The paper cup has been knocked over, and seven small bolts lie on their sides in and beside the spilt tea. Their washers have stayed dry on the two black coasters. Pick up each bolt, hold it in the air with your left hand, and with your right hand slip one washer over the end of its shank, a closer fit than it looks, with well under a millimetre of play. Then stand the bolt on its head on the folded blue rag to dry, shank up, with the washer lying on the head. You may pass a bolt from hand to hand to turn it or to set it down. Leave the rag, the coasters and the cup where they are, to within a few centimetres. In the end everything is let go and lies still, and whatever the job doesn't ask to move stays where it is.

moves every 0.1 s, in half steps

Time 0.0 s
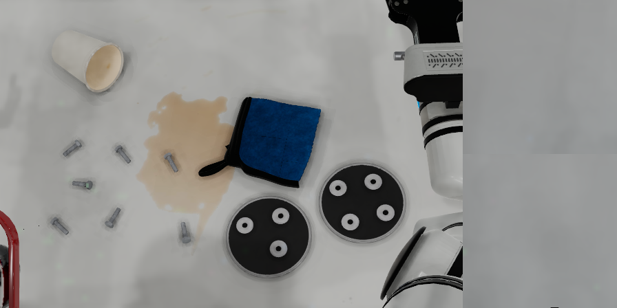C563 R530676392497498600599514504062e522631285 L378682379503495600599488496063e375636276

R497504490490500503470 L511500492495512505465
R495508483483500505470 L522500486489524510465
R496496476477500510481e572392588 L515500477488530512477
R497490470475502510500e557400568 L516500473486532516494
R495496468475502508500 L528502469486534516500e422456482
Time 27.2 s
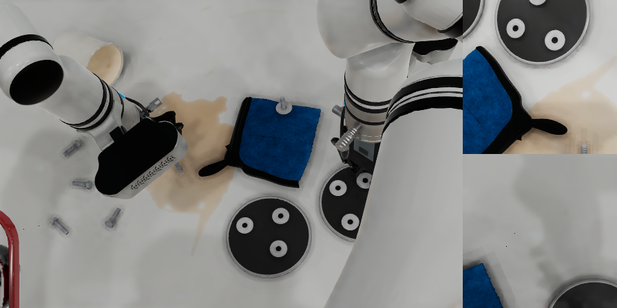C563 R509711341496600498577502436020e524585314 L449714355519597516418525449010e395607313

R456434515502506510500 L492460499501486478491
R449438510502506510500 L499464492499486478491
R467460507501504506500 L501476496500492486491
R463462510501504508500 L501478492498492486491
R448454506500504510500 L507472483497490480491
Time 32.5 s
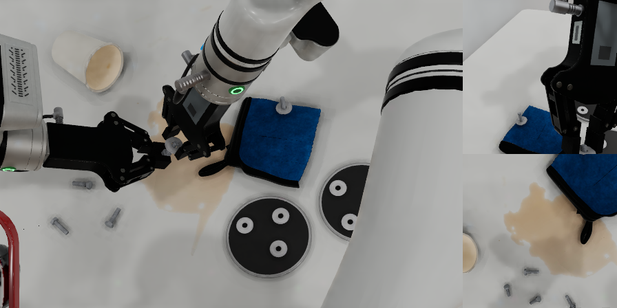C563 R457685343452588500550527418020e524575315 L454690342576563516520501402010e356616293

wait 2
R496504499
R491508497
R491508497500500500514
R494506499
hold
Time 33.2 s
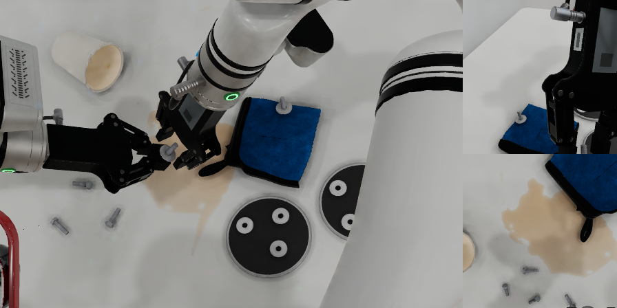C563 R456686342452588500550527417032e523576315 L454691342575564516520501402010e356616293

R501500504502500500493
R502500502502500500467
R502500502500500500469
R503500504500500500484
hold
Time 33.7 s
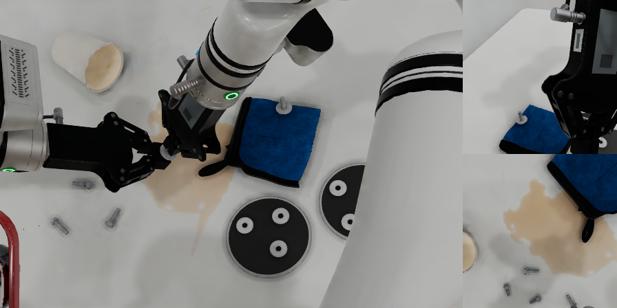C563 R455686342452588500550527418003e523576315 L454690342575564516520501402010e356616293

hold
hold
L498500498498500500514
L498500498498500500511
L498498500500500500509
L496494503
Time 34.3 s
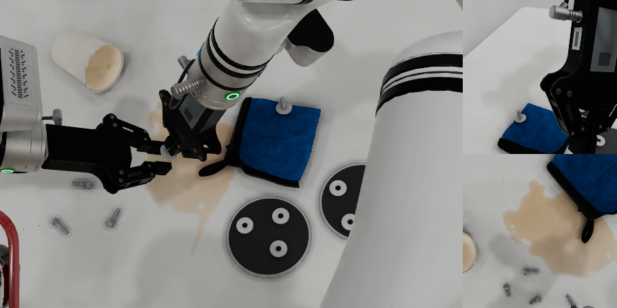C563 R456686342452588500550527418003e523576315 L454690342575564515520500402020e356615293

R526500510505494491497 L475494510507506509500
R552502520508488485497 L454496519513512518500
R561508531509488482497 L450504530517514522500
R561516531507488483497 L458512533515514520500
R550516523506490485497 L468514527513512516500
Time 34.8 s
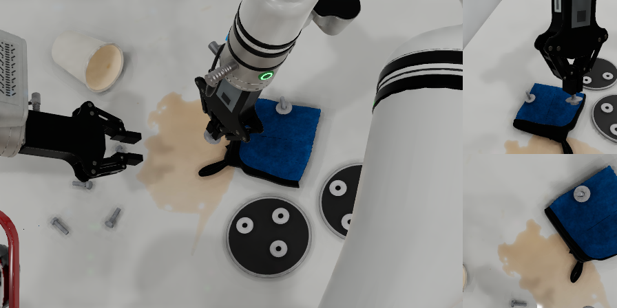C563 R469689348464593502560525424003e522575315 L444692347567572516509513401020e354610297

R548522523507488483497 L470514529513516518500
R554528524509484480497 L466520531514520524500
R533518515506490487497 L480512525510512515500
R528516510504490485497 L485510523510514515500
R535522517507486481497 L477518524513518520500
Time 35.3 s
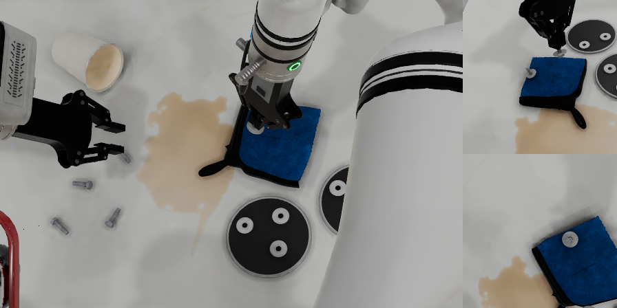C563 R481694353478597505571520432003e518576316 L437697352557581515493523403020e358606302

R538526521511484478497 L478518528514522524500
R531526517511484478497 L482516525514524526500
R523524515511482478497 L486514524512524526500
R518524513511482478497 L488514524512526524500
R511524508511482478497 L489514522512526524500
